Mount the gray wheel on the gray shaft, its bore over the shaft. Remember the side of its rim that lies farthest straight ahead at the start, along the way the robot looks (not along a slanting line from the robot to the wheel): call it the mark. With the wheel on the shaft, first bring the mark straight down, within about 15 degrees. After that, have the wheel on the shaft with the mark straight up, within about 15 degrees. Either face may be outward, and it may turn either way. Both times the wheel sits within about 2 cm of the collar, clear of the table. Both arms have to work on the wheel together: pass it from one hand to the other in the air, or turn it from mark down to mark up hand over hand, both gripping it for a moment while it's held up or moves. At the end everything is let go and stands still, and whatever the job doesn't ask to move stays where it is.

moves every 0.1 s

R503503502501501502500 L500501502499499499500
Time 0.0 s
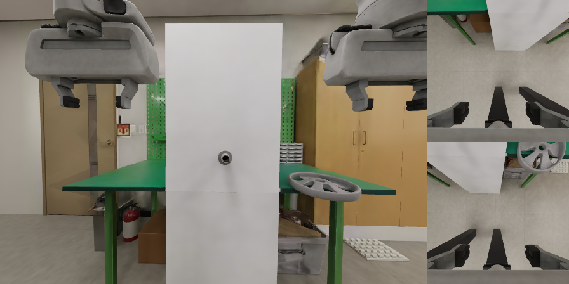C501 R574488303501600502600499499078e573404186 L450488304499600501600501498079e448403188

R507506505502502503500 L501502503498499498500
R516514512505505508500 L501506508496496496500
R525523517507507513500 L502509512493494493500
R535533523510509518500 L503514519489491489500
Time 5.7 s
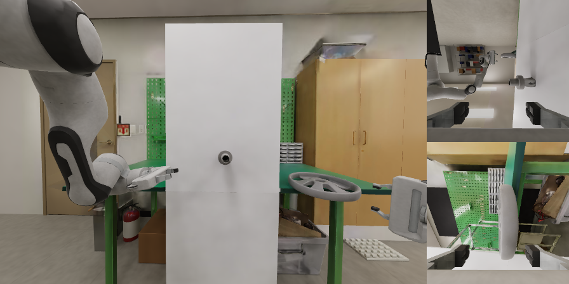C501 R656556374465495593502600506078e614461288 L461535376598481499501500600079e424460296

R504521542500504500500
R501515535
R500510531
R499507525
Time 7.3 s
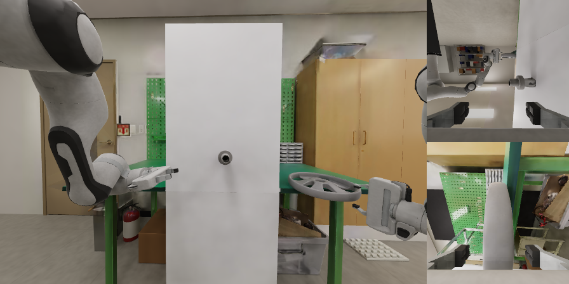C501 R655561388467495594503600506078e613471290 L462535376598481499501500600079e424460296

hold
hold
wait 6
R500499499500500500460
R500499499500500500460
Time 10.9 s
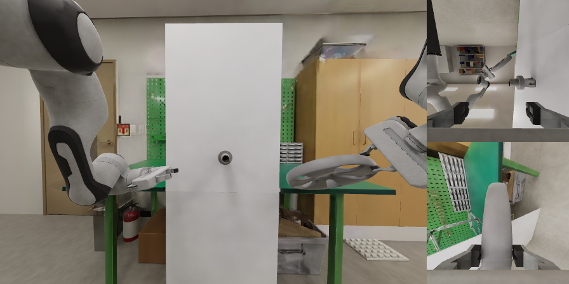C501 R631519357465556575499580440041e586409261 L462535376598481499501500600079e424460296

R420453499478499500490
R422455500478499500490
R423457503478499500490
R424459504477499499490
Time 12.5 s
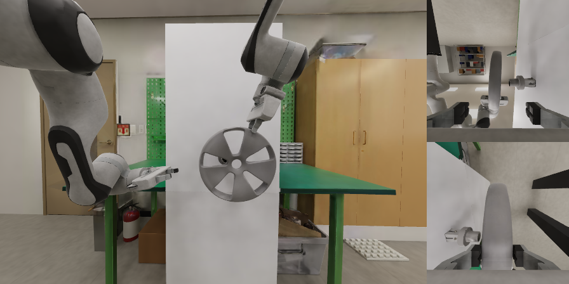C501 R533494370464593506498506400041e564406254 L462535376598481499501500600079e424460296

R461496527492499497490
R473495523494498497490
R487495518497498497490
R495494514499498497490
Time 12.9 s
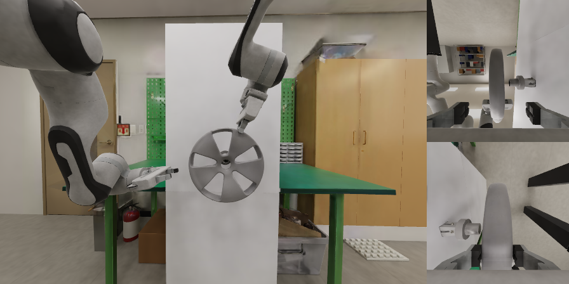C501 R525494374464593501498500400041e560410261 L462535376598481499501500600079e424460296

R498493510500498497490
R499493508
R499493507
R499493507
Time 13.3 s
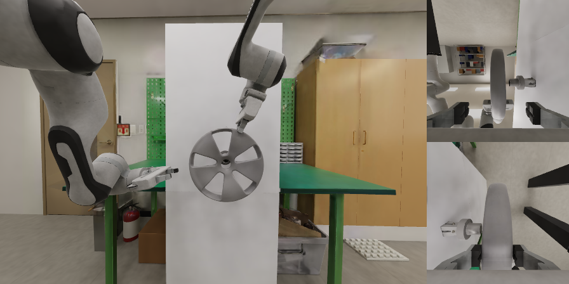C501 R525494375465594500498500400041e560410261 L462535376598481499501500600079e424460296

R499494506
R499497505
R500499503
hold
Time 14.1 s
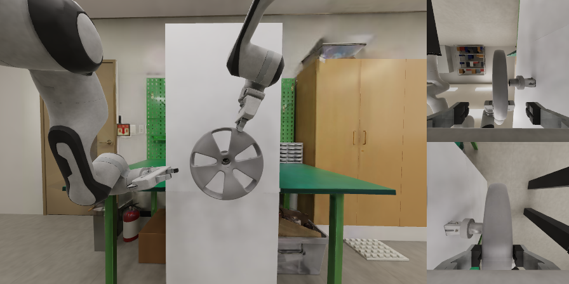C501 R525493377467594500499500400041e560411263 L462535376598481499501500600079e424460296

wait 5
R501498500
R501497501
R502494504
R503492506
R503492508
R503494510
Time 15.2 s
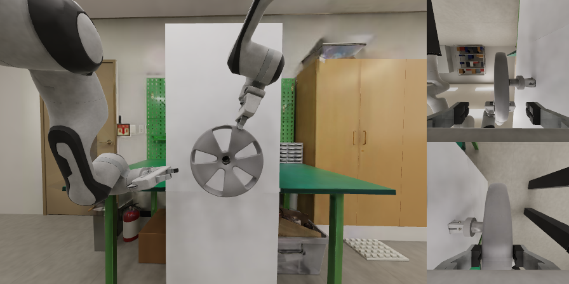C501 R525490378466594500499500400041e560411263 L462535376598481499501500600079e424460296

R502498511
R501501513
R500504516
R499505519
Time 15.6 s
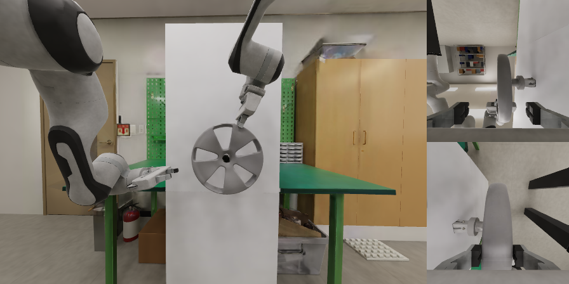C501 R526489380466594500499500400041e560412264 L462535376598481499501500600079e424460296

R499505522
R498505523
R498505524
R498504524
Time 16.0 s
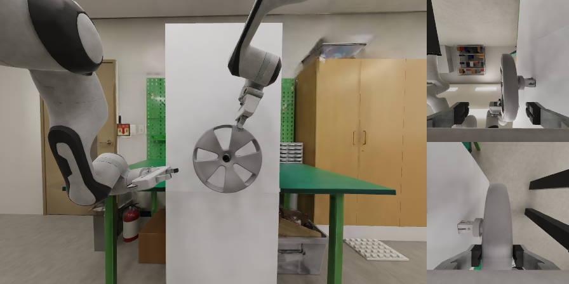C501 R526489385466594500500499400041e559415268 L462535376598481499501500600079e424460296

R497504523
R498503523
R498503521
R499502518
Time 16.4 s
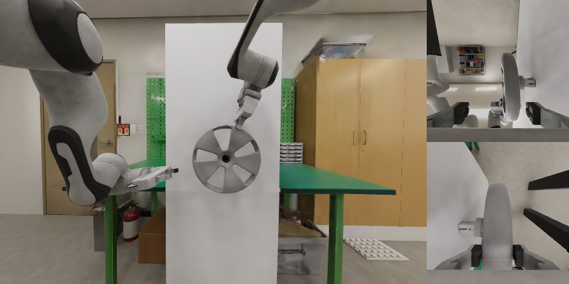C501 R526490387467594497501498400041e559418271 L462535376598481499501500600079e424460296

R500501516502502501490
R500501513502502501490
R500500511
R500500510
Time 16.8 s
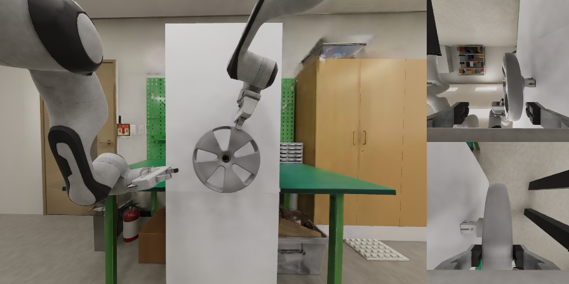C501 R526490389467594498500498400041e559419273 L462535376598481499501500600079e424460296

R500500509
R500500508
R500500505
R500500503
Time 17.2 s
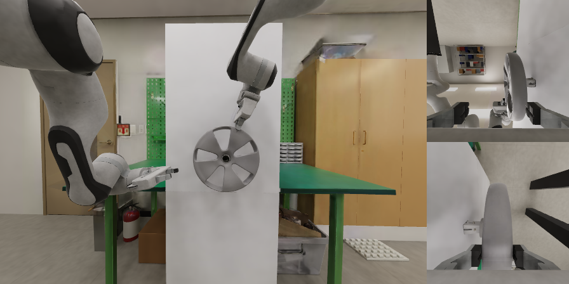C501 R526490391466594499499499400041e558420274 L462535376598481499501500600079e424460296

hold
hold
hold
hold
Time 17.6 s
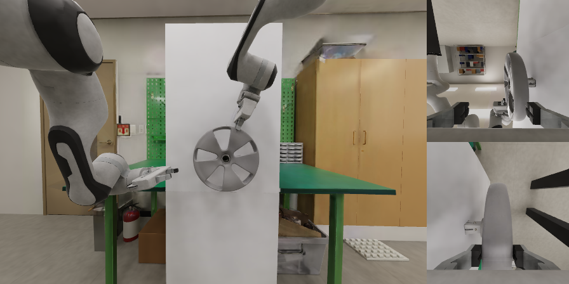C501 R526490391466594500499499400041e559420274 L462535376598481499501500600079e424460296

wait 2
R501500498 L501500501
R502501498500500502490
R506502497500500505490 L502500503
R509504496500499508490 L504500505500500499500
R513506495500499511490 L505500507
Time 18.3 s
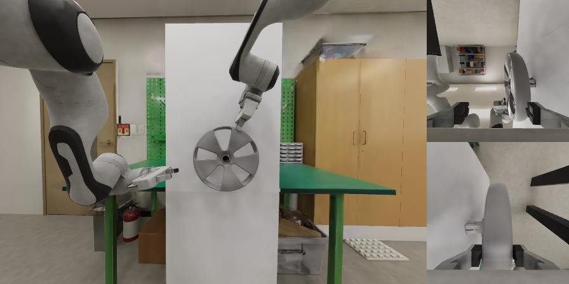C501 R527491392462592500497499400041e560420274 L462535376598481499501500600079e424460296

R515507493501498513490 L507501510499499498500
R516508493501498514490 L508501513499499497500
R516508492501497515490 L509502515499499496500
R516509491501497515490 L509503518498498495500
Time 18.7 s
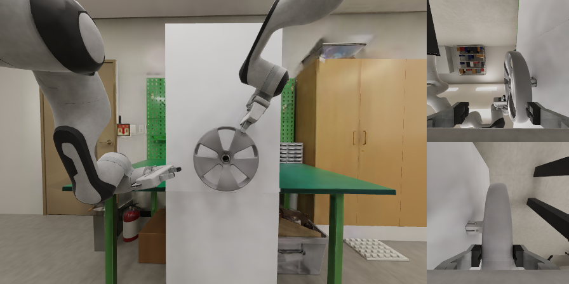C501 R531493392450587501497499400041e563420275 L464534377598481498501499600079e425460296

R515509491501497515490 L509504520498498495500
R515510491501498515490 L509505520497497494500
R515510491500498515490 L509504521497497494500
R514511491500497515490 L509504521497498494500
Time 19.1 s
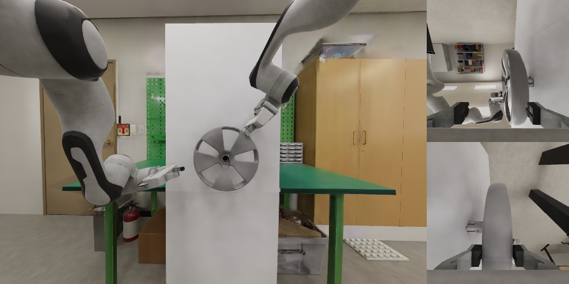C501 R536496392436577502496500400041e567421276 L468534381597477500499499600079e426464297

R514511491500497515490 L509504521497498494500
R514512491500497515490 L509504521498498494500
R514512491500497515490 L509504521498498494500
R514513491500497516490 L509503520498498494500
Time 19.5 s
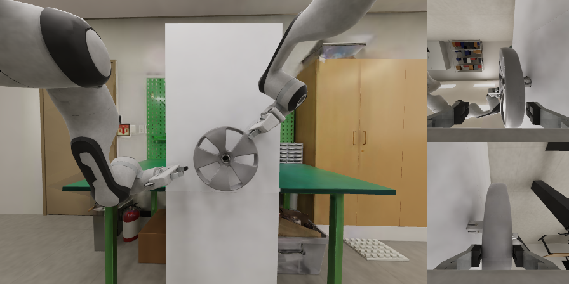C501 R539499392427568503496500400041e571422278 L471534385597475501498499600079e427467298

R514514491500496516490 L509503519497498495500
R513514492500496516490 L510503518497498495500
R513515492500497516490 L510502516497498495500
R512515493500497516490 L511501514498498494500
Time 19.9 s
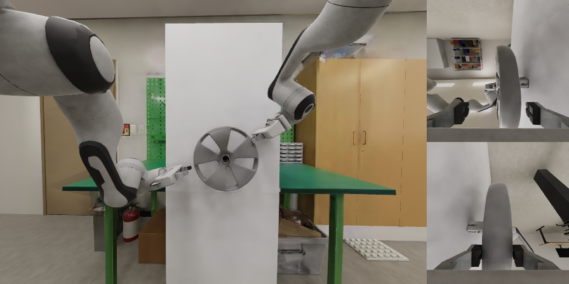C501 R542503392418557503496500400041e575425281 L474535388596472502497500600079e428470299

R512516493500497516490 L512501513498499494500
R511516494500496516490 L512501511498499495500
R511517495500496516490 L512501510497499495500
R510517495500496517490 L512501509497499495500
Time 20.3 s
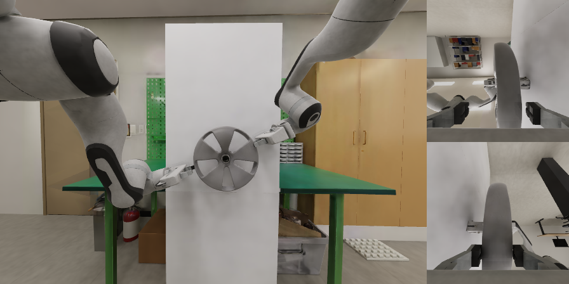C501 R544507392411546504496499400041e578429283 L478534390595470502497499600079e429472299

R500500500500500500490 L500500500500500500500
R500500500500500500490 L500500500
R499497500500500497490 L497500500
R499498499500500497490 L497500500
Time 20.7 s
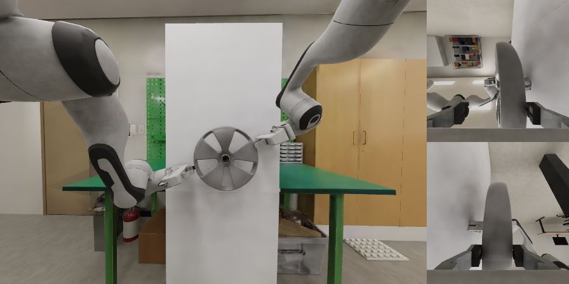C501 R544507393410543505495500400041e579430284 L480534390595469502498500600079e430472300

R499499497 L497500500
R499499497 L497500500
R499499497 L497500500
R500499495499498498490e499497498 L498500500
R502500492499496499490e500498498
R503500490499496499490e501499499
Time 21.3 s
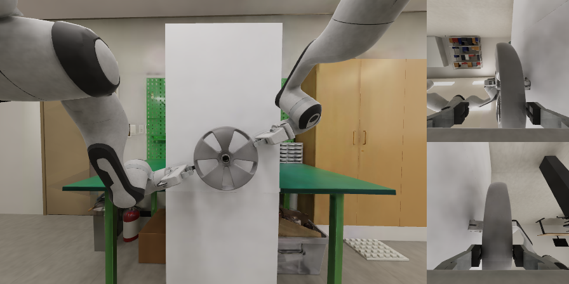C501 R544507393410544505495501400041e579429284 L480534390595470502497499600079e430472299

R503501490498496500490e502499499
R503501490498496500490
R503501490498496500490
R503501490498496500490
R503501490498496500490
R503501490498496500490
R503501490498496500490
R503501490498496500490
R503501490498496500490
R503502490498496500490
R503502490498496500490
R504502490498496500490
R504502490498496501490
R504502490498496501490
R504503489498496502490 L499500501499500499500
R505504490498496503490 L498500503
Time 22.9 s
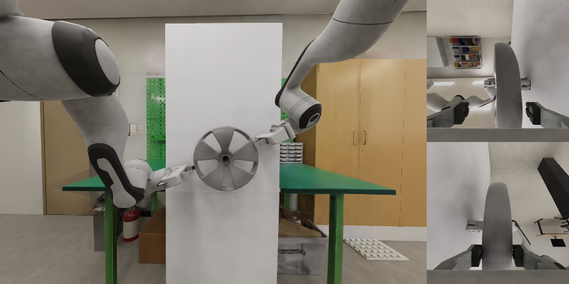C501 R544506392411545503497501400041e579429284 L480534390595470502497499600079e430472299

R506507493498497506490 L498501506498499497500
R506510495499498509490 L497501509498499496500
R508514497500499512490 L496502510497499496500
R509518500501499515490 L496503511497499496500
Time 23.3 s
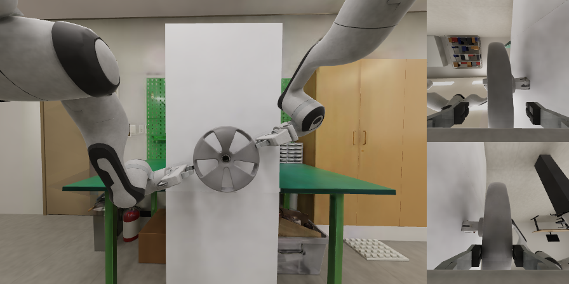C501 R545508389408539499500497400041e581431285 L480534390595469503497500600079e430472299

R509520502501500517490 L496503510497499496500
R508521505502501518490 L496503509498499496500
R507522507503501519490 L497502509498499496500
R506522508503502519490 L497501509498499496500
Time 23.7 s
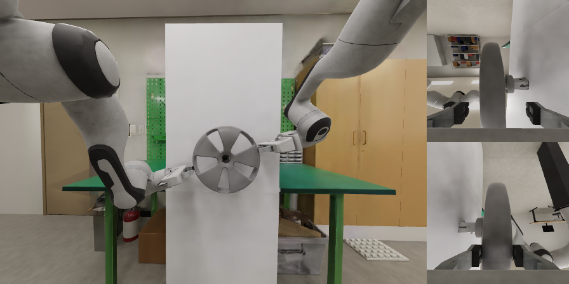C501 R547513387403525497502496400041e585436288 L479535391595469504496501600079e430473300

R506522509503502519490 L498501508498500496500
R505522510503503519490 L499500507499500497500
R504517511503503514490 L499500506
R503516512503503513490 L501498504
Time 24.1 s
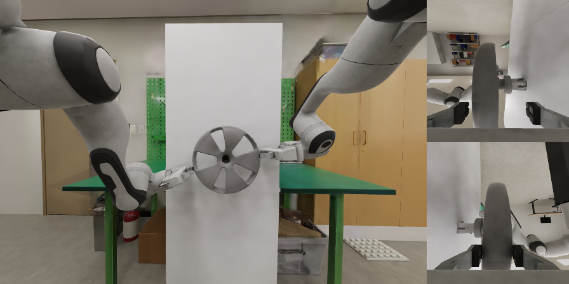C501 R548517387401513496503497400041e588443291 L480535392594467505496502600079e430475300

R502515512503503512490 L503496503500500498500
R502512512503504510490 L503496502
R502511512503504509490 L505496501
R502510511503504508490 L506496501500500498500
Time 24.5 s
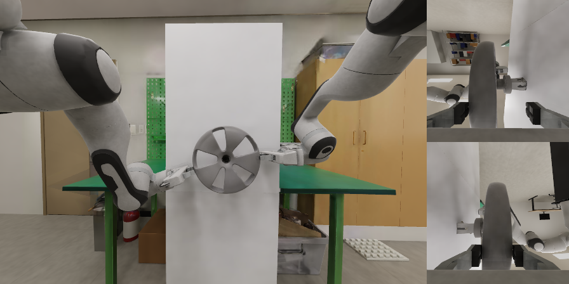C501 R548520387400506496504497400041e590447292 L480535392594466505496503600079e430476300

R502509511503504507490 L507496501
R502508511502504506490 L510496501
R502508511502505506490 L512496501
R502507511502505505490 L513496501
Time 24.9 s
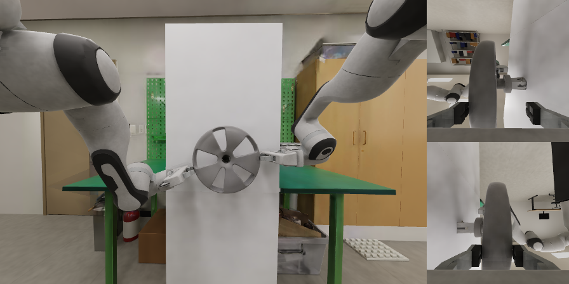C501 R548520387400505495505498400041e591448293 L480535392594465505496503600079e430476300

R501507510502505505490 L514496501500500498500
R501508510502505505490 L513496501
R501507511501505505490 L514497501
R501506511501504503490 L514497500
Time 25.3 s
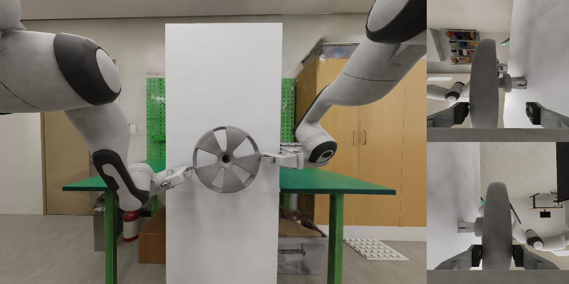C501 R548521387400500497503499400041e591450293 L482534393593464505496503600079e430476300

R501504510501503501490 L512499500
R501501510501503499490 L506500501
R501500509501503498490 L502500501
R501500508501503498490
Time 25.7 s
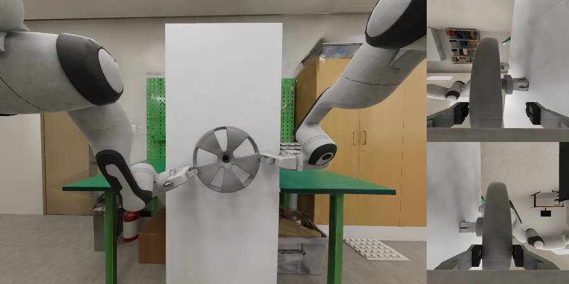C501 R548522388400499497503499400041e592452294 L484534393593463504497503600079e431476300

R501500507500503498490
R501500507500503498490
R501500506
R501500506
R501500506
R501500506
R501500506
R501501506
R501501506
R501501506
R501501506
R501502506500503499506 L500498500500500501495
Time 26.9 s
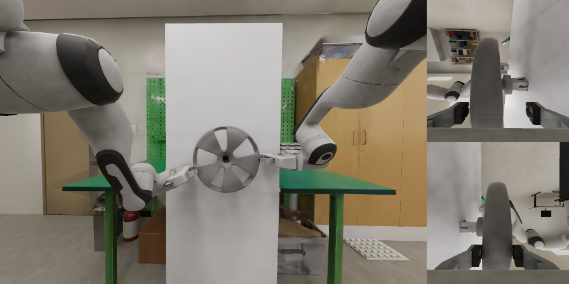C501 R548522388400499497503500400041e592452294 L484534393593463505496503600076e431476300

R501503506500503500500 L500497499500500502495
R501506507500503503500 L499495499500500505491
R500509507500503506500 L498492498500500507491
R500514506500503509500 L498489496500501511491
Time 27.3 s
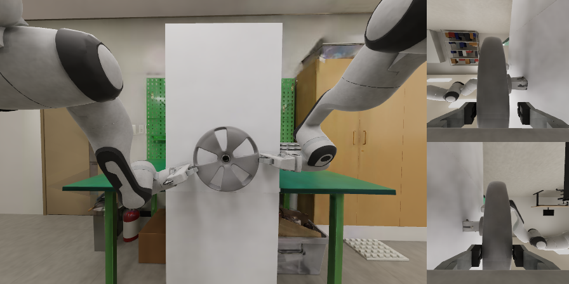C501 R548522390400496500500500400041e592453294 L483533393594465505495502600056e431475300

R500517503499501511500 L497486496500501514491
R499519503500501513500 L498485494500501516491
R499520501499500514500 L498485493499501517491
R499516500500499510500 L500489493499501513491
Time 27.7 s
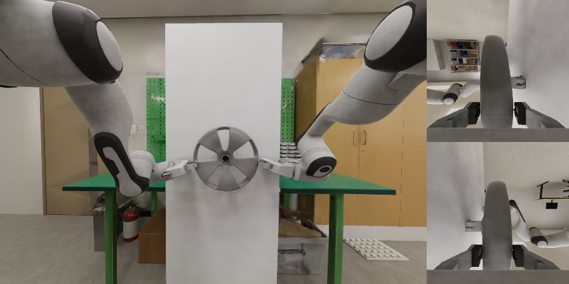C501 R548527391402483502498500400041e594462296 L482528394597478506494501600045e432465299

R499515499500499509500 L500491491499502512491
R499513498500499508500 L501492492499501511491
R498513498500499507500 L501493492499502510495
R499511498500499505500 L501495492499502508495
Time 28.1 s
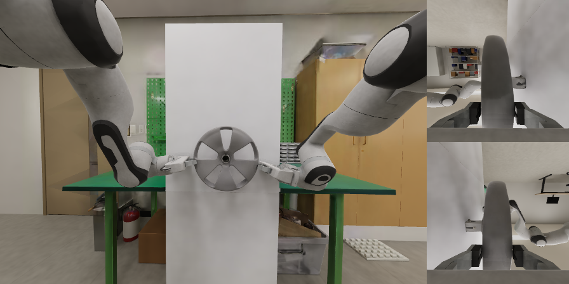C501 R547529391403475502498500400041e595468297 L482526394599486506494500600044e433459298

R498511498500499505500 L501495492499502508495
R498511498500499506500 L501494492499502509506
R498511498500499506500 L501495492498502508500
R498510498499499505500 L501495492498502508500
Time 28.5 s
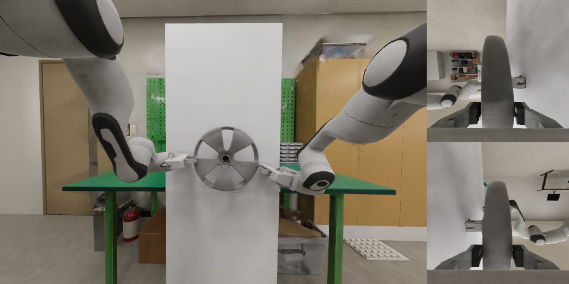C501 R547531391405469502498501400041e595474297 L482524394599492506494499600044e434454297

R499509497499499504500 L501496492498502507500
R499507497 L501498492498502505500
R500506497 L501500492498502504500
R500505497 L501501493498502503500
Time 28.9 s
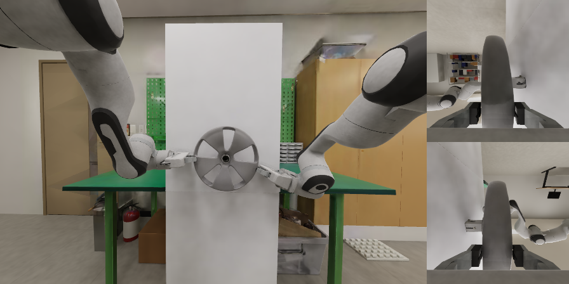C501 R546532391406466502498501400041e595476297 L482523394600495506494499600044e435452296

R500504497 L501501493498502503500
R500504497 L501501493498502503500
R500504497 L501501493498502502500
R500504497 L501501493498502502500
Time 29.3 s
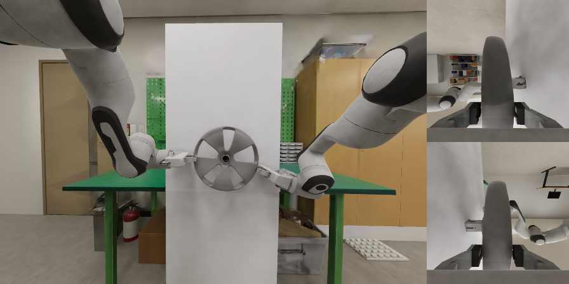C501 R546532391406466502498501400041e595477297 L482523394600497507493499600044e435451296

R500504497 L501501493498502501500
R500504498 L501501494
R500504498 L501502494
R500504498 L500502495
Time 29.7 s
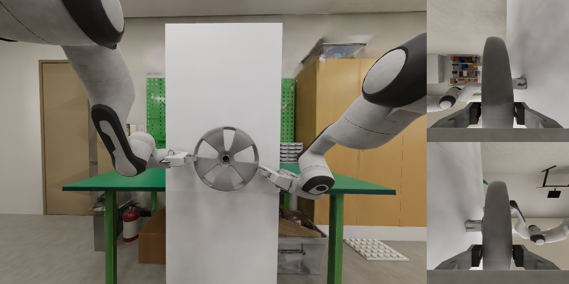C501 R546532391406465502498500400041e596477297 L482522393600498506494500600044e435450296

R500504498 L501502496
R500504498 L501502496
R500504498 L501502496
R500504498 L501502496
R500504498 L501502496
R500504498 L501502496
R500504498 L501502496
R500504498 L501502496
R500504498 L501502496
R500504496499499499537 L501502496
R500504494499499499537 L501502496
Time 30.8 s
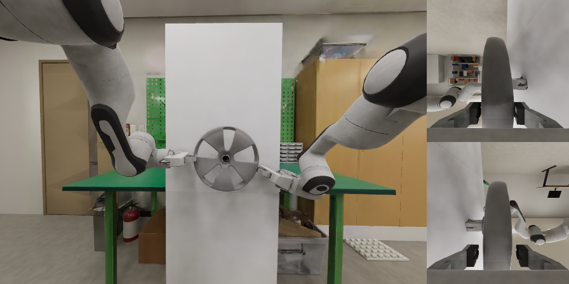C501 R548533391406465502497500400063e596477297 L482523393600498506494500600044e435450296

R500504494499499499526 L501500497500502500500
R495503493 L501498498500502501500
R495503492500496499500 L501493499500502504500
R497504491500496498500 L500489499500502507500
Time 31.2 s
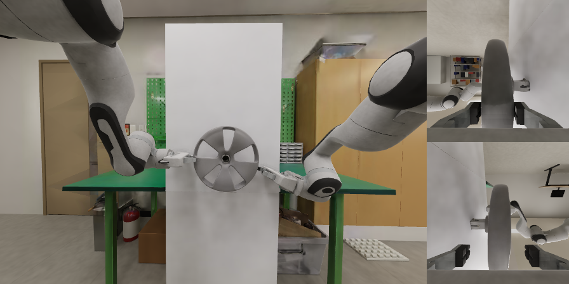C501 R552534391407465505495499400077e598478297 L481523392600500504496501600043e435449295

R503505489501495498500 L501484499501501510500
R508506488501495499500 L501481501501501512500
R510503482501495499500 L502479501501500514500
R509500477501494499500 L503478502501499515500
